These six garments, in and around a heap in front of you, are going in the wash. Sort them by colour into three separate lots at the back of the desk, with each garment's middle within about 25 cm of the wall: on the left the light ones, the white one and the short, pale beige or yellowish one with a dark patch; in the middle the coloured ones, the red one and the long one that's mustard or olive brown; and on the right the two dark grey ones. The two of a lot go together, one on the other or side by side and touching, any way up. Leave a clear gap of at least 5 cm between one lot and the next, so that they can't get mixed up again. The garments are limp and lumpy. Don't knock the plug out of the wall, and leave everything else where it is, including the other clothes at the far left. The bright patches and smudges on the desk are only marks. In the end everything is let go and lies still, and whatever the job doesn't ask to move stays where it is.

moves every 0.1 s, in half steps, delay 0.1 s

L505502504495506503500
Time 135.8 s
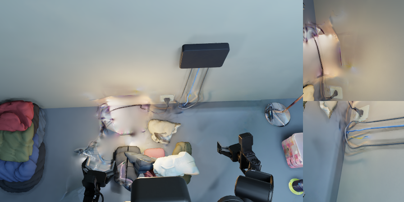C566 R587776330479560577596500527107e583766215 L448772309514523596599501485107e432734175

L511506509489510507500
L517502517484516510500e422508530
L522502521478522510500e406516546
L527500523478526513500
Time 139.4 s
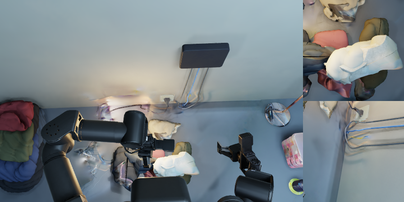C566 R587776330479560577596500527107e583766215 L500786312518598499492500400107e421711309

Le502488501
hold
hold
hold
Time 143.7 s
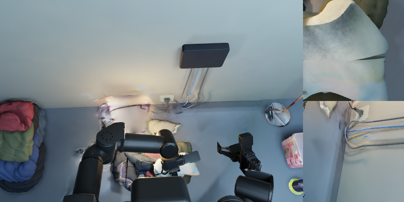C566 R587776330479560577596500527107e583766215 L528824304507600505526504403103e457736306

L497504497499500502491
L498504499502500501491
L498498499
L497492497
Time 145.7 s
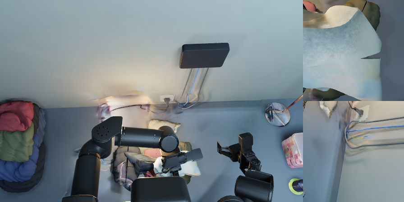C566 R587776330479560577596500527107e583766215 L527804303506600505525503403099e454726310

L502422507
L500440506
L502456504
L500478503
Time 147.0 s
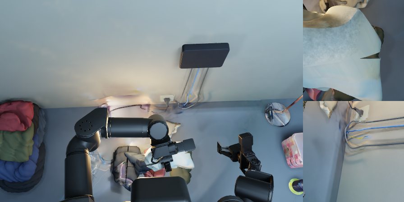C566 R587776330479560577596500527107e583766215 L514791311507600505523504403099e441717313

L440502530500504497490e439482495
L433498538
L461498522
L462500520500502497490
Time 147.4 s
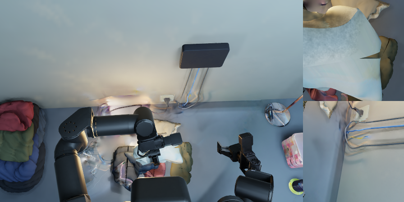C566 R587776330479560577596500527107e583766215 L502792318508600505521504402099e429715311

L448502524e447480489
L436500535500502497490e436468485
L459496523
L459500520503502500490
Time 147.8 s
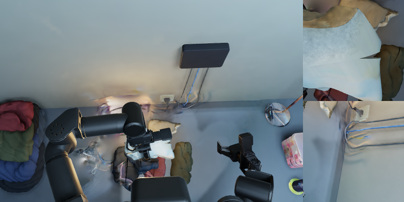C566 R587776330479560577596500527107e583766215 L493792322510599505520503402099e420713308

L449502525
L435502533501502498490e443458478
L460500519e465452489
L454500523503502500490
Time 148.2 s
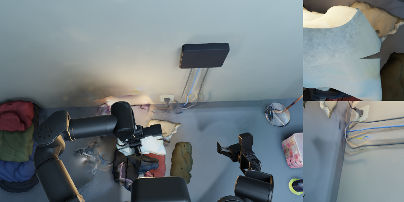C566 R587776330479560577596500527107e583766215 L483792328511599506518504402099e412709305

L445504527500504497490
L430506532
L459504517
L459508517500502500490
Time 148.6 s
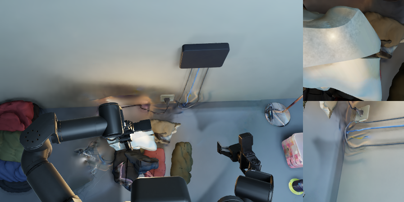C566 R587776330479560577596500527107e583766215 L473793333512599506517503401098e404704300

L448512527
L429514531500502500490
L458508519
L455510519501500498490
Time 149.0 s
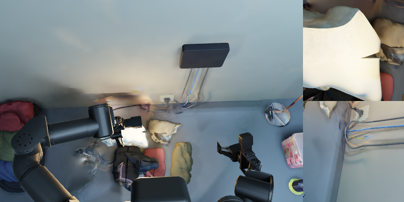C566 R587776330479560577596500527107e583766215 L463795338513599505514503401098e399702296

L448516527501504498490
L429522531
L459512517
L456514518501500498490
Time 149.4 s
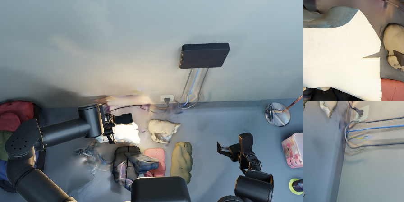C566 R587776330479560577596500527107e583766215 L453798343515599506512504401098e394702292

L448520527
L428528528500500500490
L457516516
L456518515
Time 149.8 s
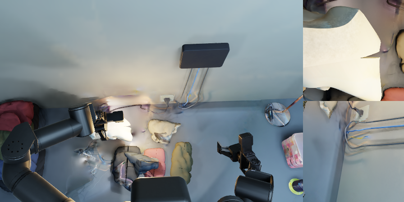C566 R587776330479560577596500527107e583766215 L443801348515599506511504401098e392703289

L448522524501504498490
L431530528e487524484
L456522515e492522488
L461520514498500499490
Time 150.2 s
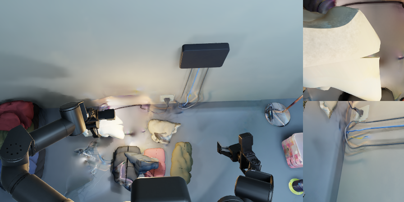C566 R587776330479560577596500527107e583766215 L433806352516599506509505401098e390705287

L451522524500504497490
L431530528
L454522514
L459520515500502500490
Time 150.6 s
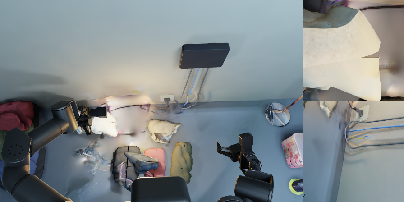C566 R587776330479560577596500527107e583766215 L424810357517598506508505400098e390708287

L451524524
L433530527500500500490
L441536523500502500490
L448540521
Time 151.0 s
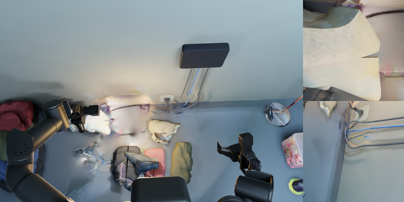C566 R587776330479560577596500527107e583766215 L414814362519598506505506400098e392711288

L470528511
L482528506e513530506
L488534508
L490528502
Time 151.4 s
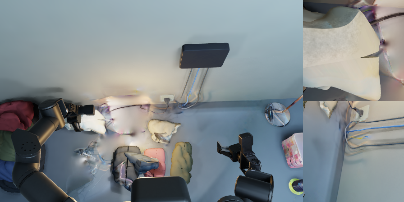C566 R587776330479560577596500527107e583766215 L408821364518598506505506400098e395717290

L493526499
L497526503
L496528502
L497520500
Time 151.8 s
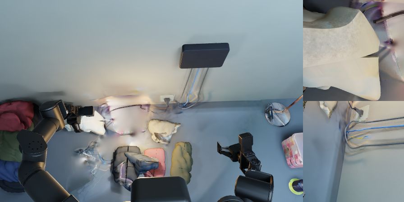C566 R587776330479560577596500527107e583766215 L407826364518598506505505400098e398721292

L497516500
L500516503
L500516503
L499516502500500497460
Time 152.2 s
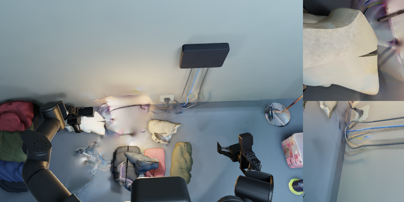C566 R587776330479560577596500527107e583766215 L406828365518598506505505400094e401724293

L499516502500500497460
L498512499500500500514
L500506497500500500514
L501502498500500500512
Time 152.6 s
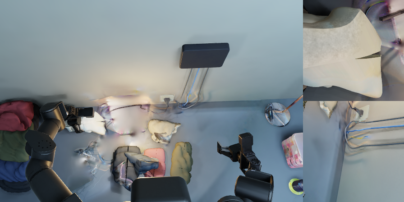C566 R587776330479560577596500527107e583766215 L406830365519598506505506400103e402726293

hold
hold
hold
hold
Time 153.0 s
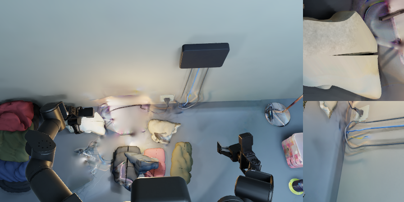C566 R587776330479560577596500527107e583766215 L406830365519598506505506400107e402726293

hold
hold
hold
hold
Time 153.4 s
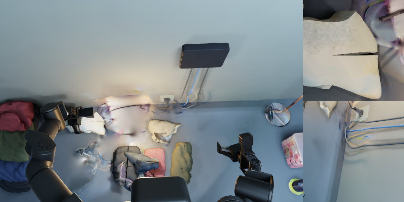C566 R587776330479560577596500527107e583766215 L406830365519598506505506400107e402726293

hold
hold
hold
hold
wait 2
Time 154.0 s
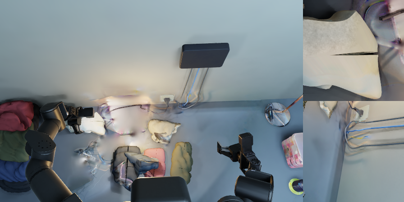C566 R587776330479560577596500527107e583766215 L406830365519598506505505400107e402726293

hold
hold
hold
hold
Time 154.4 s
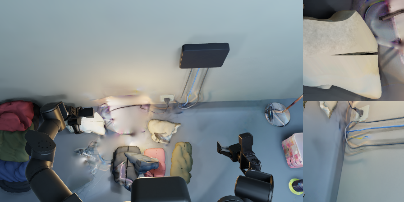C566 R587776330479560577596500527107e583766215 L406830365519598506505505400107e401725293

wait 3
L496478499
L491454498
L486428501
L489416501
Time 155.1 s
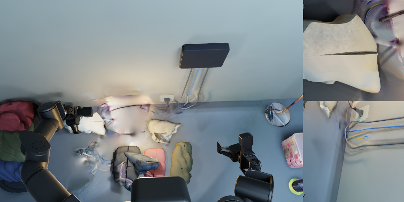C566 R587776330479560577596500527107e583766215 L405823364519598506505505400107e397720291

L505406497500498500500
L524400494500494500500
L553428490500486500500
L567460486500478500500e483486480
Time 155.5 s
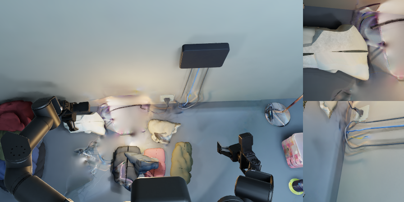C566 R587776330479560577596500527107e583766215 L408807362517598506513504401107e390711285

L575478483500480500500e492498491
L575482483500480500500
L577486481497480500500
L577486484497480500500
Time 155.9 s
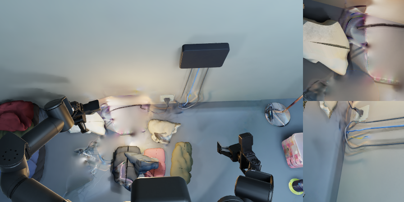C566 R587776330479560577596500527107e583766215 L423804357515599507532502405107e389709285

L553488493500488500500
L553492490500488500500
L561492487497480500500
L580490484497480500500
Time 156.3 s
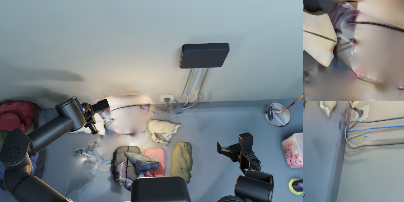C566 R587776330479560577596500527107e583766215 L433803354514599508542501409107e391710287

L553492493500488500500e517522514
L555496491498488499500e520530514
L564498486497480500500
L583496486498478499500
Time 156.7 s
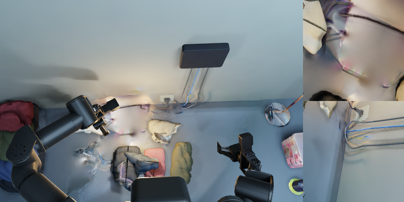C566 R587776330479560577596500527107e583766215 L444802351511599508553501415107e396714291

L552496495498486499500
L551498493497484497500
L560500491497476497500
L573500489497476495500e539526523
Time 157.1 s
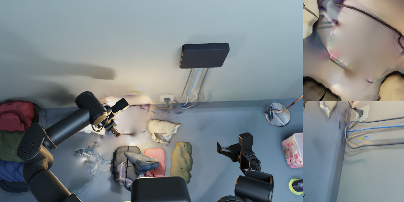C566 R587776330479560577596500527107e583766215 L456802349510599508565500424107e403720296

L567502492495474496500e537514521
L565504495497472500500
L565506492497476497500
L564510489494476498500
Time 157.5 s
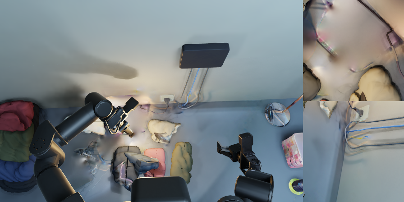C566 R587776330479560577596500527107e583766215 L470802347510599508578497437107e410725300

L567510492496474499500e531510516
L566510491496476499500e529510512
L562508492497476500500
L569510490497474500500
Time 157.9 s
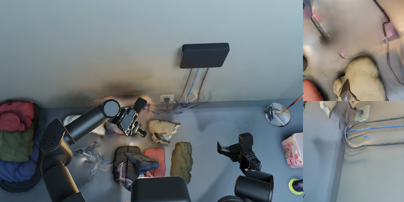C566 R587776330479560577596500527107e583766215 L485804345509599507589495455107e417729302

L567512486496476499500
L567510486497476497500
L570508489497474497500
L570508486494478498500
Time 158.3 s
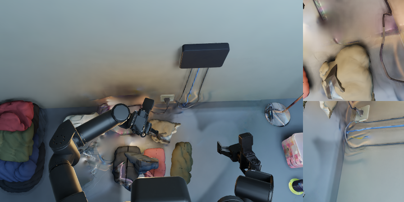C566 R587776330479560577596500527107e583766215 L496806343509599506595494471107e423733302

L560506488496480499500
L548506493498482499500
L541504493498486499500
L534502495498490499500
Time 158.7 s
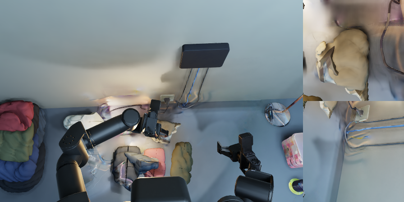C566 R587776330479560577596500527107e583766215 L506807341508600505598493483107e429737303

L528500498498492499500e513490509
L516500500498494499500e507484511
L510500503500496500500
L514500502500494500500
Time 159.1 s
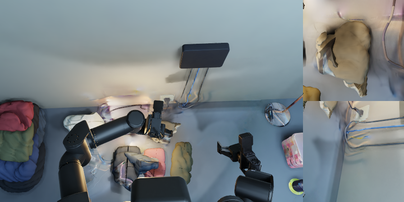C566 R587776330479560577596500527107e583766215 L510807341509600505599492488107e432736304

L518500500500494500500
L518502497500494500500e508488509
L517502499498494499500e507486511
L509498502
